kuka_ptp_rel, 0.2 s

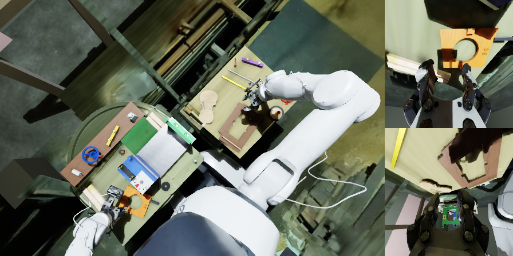R joints 87 -30 -148 -103 131 22 19, 180 -512 144, 14 26 -96, -90 45 -1, 42. L joints -22 -28 57 -110 24 -16 -32, 303 303 116, 3 -17 -98, -93 -36 4, 63. Camera 231 -151 1132, 7 -8 -99, -73 -68 0

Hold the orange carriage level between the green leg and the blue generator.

R: PTP_REL {A1 0.35, A2 1.55, A3 -4.72, A4 3.24, A5 5.15, A6 -1.43, A7 1.55}
R: GRIP(43.0)
L: GRIP(62.5)
